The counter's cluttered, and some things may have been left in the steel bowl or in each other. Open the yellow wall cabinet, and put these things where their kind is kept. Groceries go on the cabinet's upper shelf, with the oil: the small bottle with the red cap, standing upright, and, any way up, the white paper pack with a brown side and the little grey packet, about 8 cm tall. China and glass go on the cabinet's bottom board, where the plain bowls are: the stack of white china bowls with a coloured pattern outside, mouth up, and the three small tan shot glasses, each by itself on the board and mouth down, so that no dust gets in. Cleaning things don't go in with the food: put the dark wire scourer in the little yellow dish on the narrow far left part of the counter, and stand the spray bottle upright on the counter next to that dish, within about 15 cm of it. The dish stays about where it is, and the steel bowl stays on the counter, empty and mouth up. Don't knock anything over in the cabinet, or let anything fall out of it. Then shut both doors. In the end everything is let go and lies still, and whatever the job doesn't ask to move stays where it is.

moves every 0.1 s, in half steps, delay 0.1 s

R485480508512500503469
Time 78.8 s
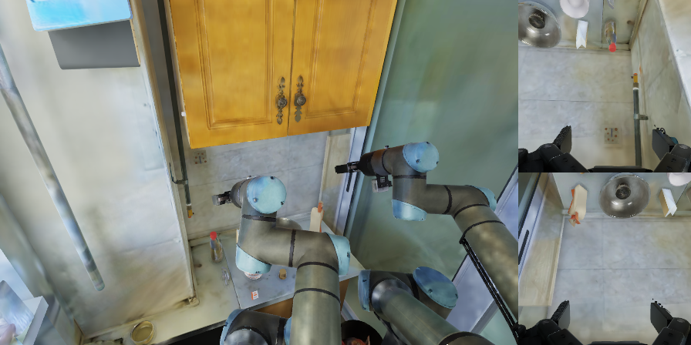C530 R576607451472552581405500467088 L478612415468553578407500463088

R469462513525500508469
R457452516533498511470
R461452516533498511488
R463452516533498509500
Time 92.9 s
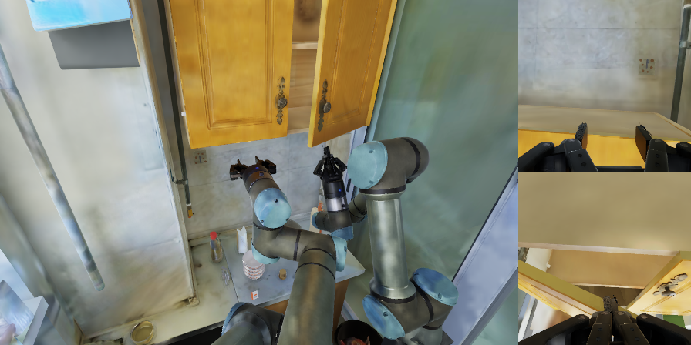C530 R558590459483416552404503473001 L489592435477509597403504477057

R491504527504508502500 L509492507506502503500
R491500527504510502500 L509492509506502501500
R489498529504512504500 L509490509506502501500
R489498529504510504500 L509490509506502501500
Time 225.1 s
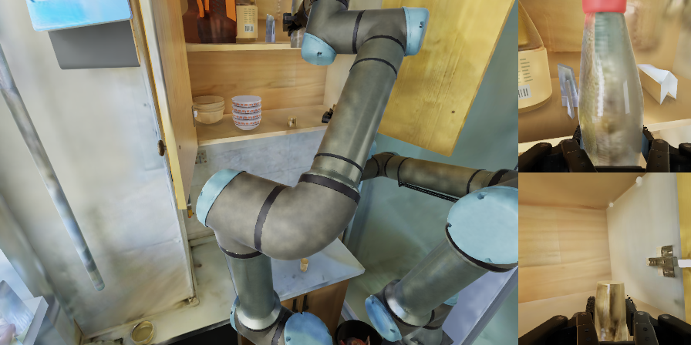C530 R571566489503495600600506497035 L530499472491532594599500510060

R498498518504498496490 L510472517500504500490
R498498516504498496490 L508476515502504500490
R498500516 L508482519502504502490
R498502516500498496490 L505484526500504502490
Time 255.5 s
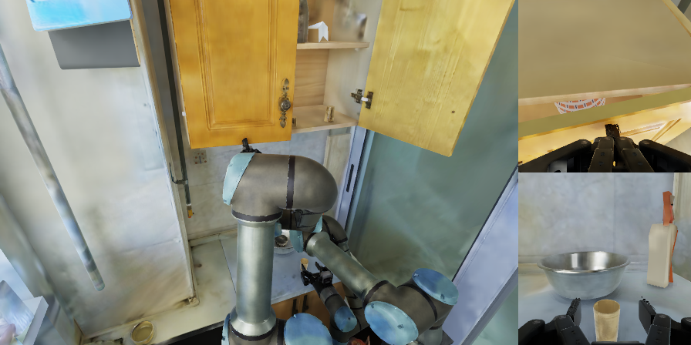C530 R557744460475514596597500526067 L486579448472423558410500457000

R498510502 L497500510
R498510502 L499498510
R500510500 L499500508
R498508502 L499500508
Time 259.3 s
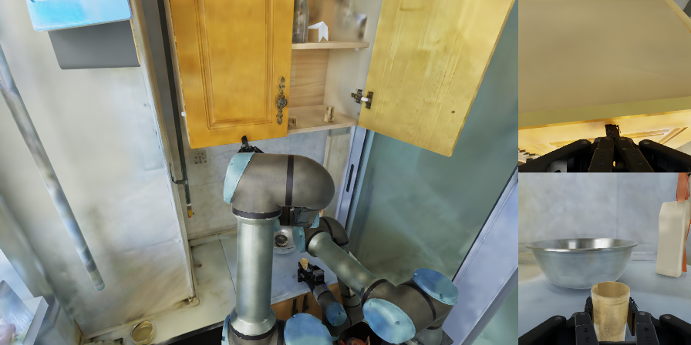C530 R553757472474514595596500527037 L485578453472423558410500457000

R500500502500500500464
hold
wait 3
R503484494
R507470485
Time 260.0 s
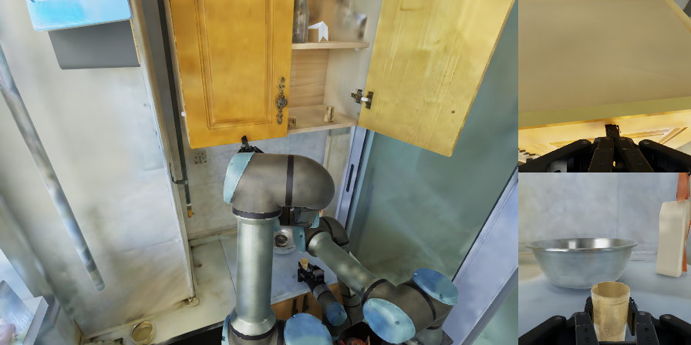C530 R553757472474515595596500527037 L485578453472423558410500457000

R508448477
R509442473
R511424465
R514416458
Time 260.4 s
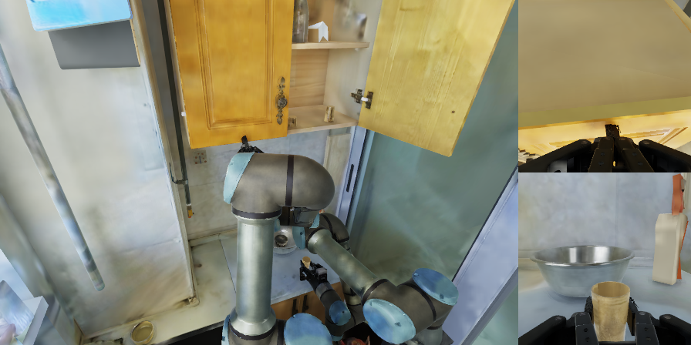C530 R555748468474515595596500527037 L485578453472423558410500457000

R509440473
R503474490
hold
hold
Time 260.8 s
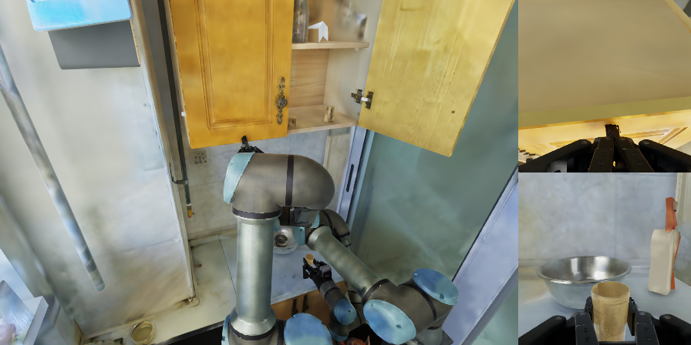C530 R557739463474515595596500527037 L485578453472423558410500457000

R498486502501500506490 L502506496
R498474502499500510490 L503510492496502500500
R498464502497498514490 L505516487
R500464504495498515490 L505514487496502502500
R500466504495500515490 L505514485496502502500
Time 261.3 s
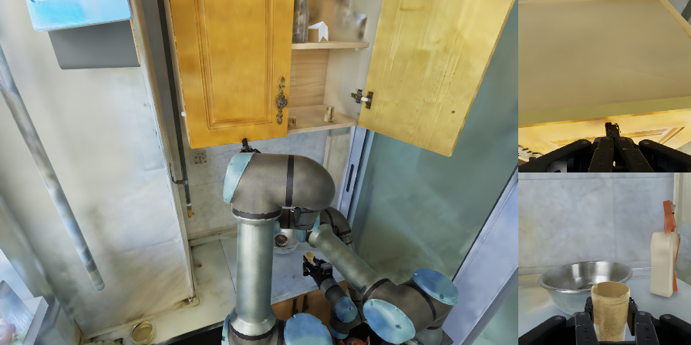C530 R556735464472515595596506527037 L485580452473424560409499458000

R500468504497500512490 L505514487
R498468504497500512490 L503512490494504501500
R496468504495500515490 L501512492494504501500
R496466504496500517490 L501514494492504501500
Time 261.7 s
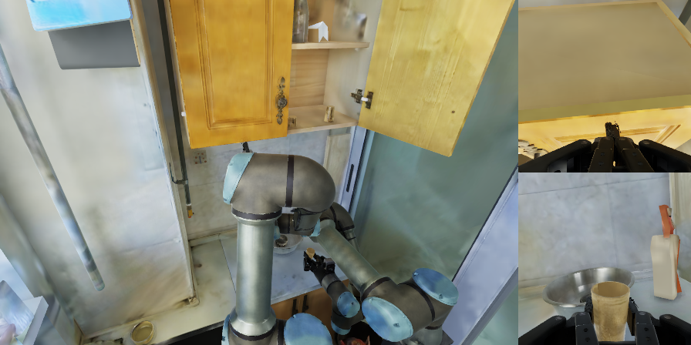C530 R556729464471515595595515527037 L486583450475426562409497459000

R497466506495500515490 L501514492492504501500
R499466506495500515490 L501514492492504501500
R496468504495500515490 L501514492492504501500
R496470504495500515490 L502516496492504501500
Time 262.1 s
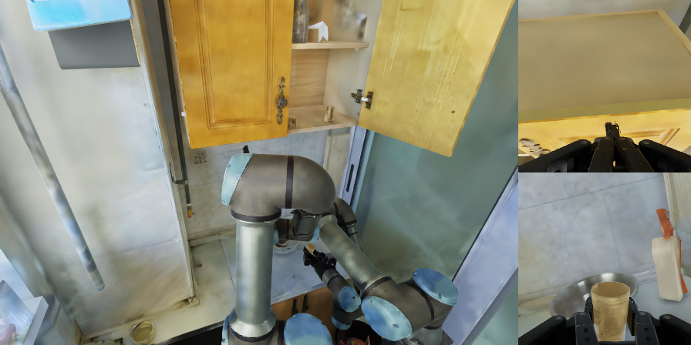C530 R555723465470515594593525526037 L486586449477429567408494462000

R497468506495500515490 L502516498492504501500
R497466506495500515490 L500518498490504501500
R497466506495500515490 L500518498490504501500
R497468506495500515490 L500520498490506501500
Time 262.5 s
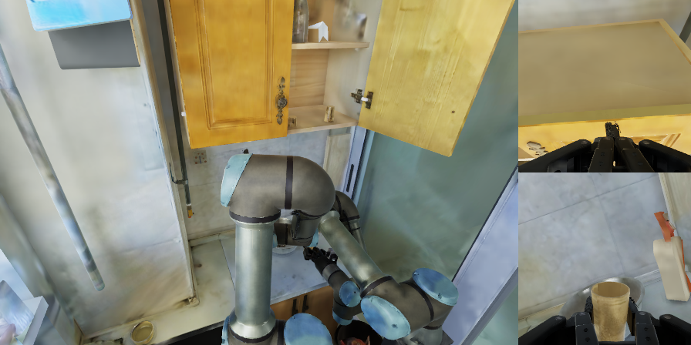C530 R555718466468515594590534525037 L487589448479433571407491465000

R497468506495500515490 L502518498492506499500
R497468506495500515490 L502520500490504499500
R497466506495500515490 L502522504490502499500
R497466506495502515490 L503524506490502499500
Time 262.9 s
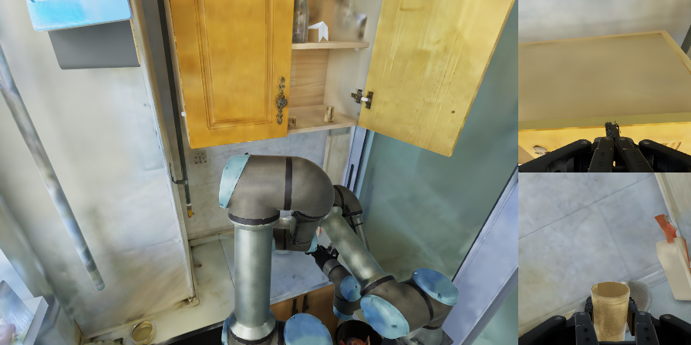C530 R554712467467515593587543524037 L487593448481438576406490468000

R496466504495502515490 L503524506490504499500
R496466504495500515490 L505524508490504499500
R496468504495500515490 L503524506490504499500
R497468506497500514490 L505526508490502497500
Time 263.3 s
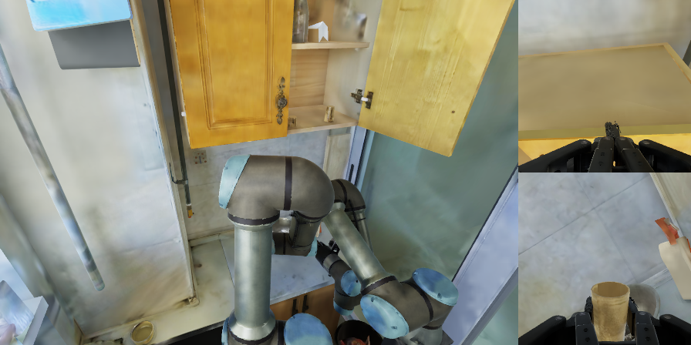C530 R553706468466515593582552522037 L487598449482443580405488471000

R495466507497500514490 L505528512488502497500
R495466507495500515490 L507528513490502497500
R497466506495500515490 L505526514490502497500
R496466504495500515490 L507528511490502497500
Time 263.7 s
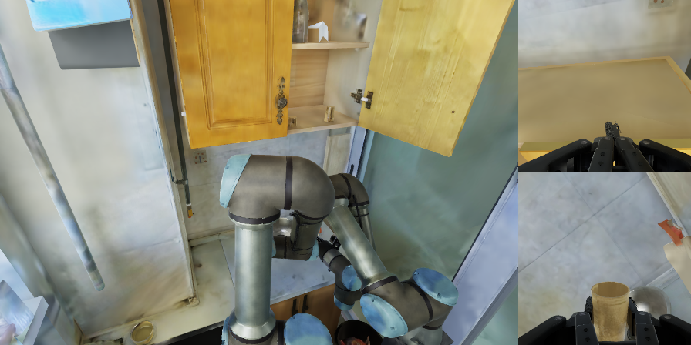C530 R552700469465514592577560521037 L488602451482449584405488473000

R496468504495500515490 L505528512488502497500
R496466504495500515490 L507528511490502497500
R499468506495502515490 L507528513490502497500
R499466506495500515490 L507528513490502497500
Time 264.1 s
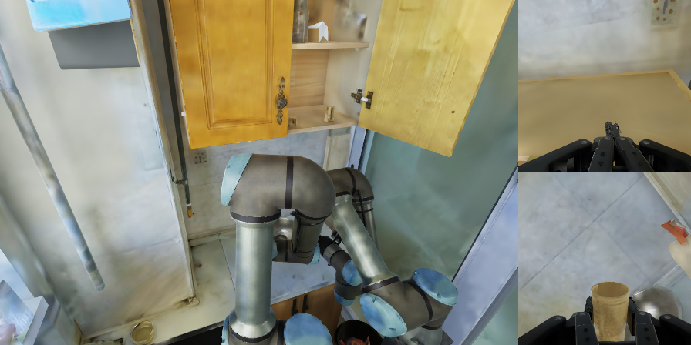C530 R552694470463513592571568518037 L489607454482455588404488474000

R496466504496500517490 L507528513490500497500
R496466504496500517490 L508528515490500497500
R496468504495500515490 L508528515490500497500
R496468504495500515490 L507530513490502497540
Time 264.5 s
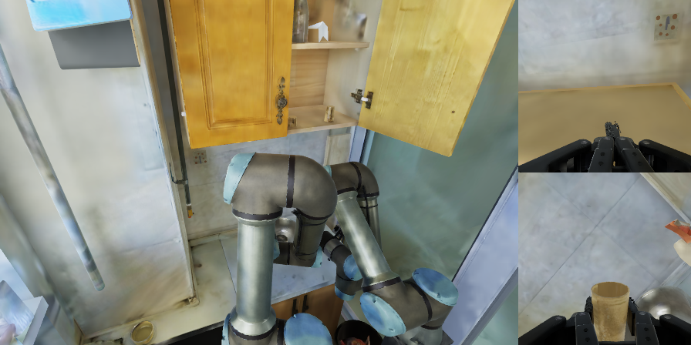C530 R551688471462513592564575516037 L490612456482461590404488475000

R496466504495500515490 L507530513489502495540
R498466504495500515490 L509530513489502495540
R498466502497500514490 L507530513488500497540
R498466504497500514490 L509530513490500497540
